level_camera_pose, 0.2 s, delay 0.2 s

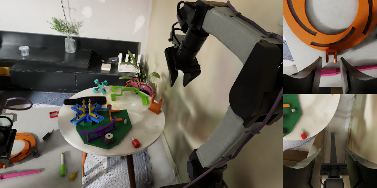R 159 323 586, -10 91 40, 98 1 22, 44. L -390 583 413, -5 94 32, 99 1 13, 35. Camera 560, 6 55 83, 99 -11 0
R540581396490591540598501522044 L402646353495594532599501513035

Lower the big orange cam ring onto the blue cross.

R540581396490591540598501522045 L402647355495594534599501513034
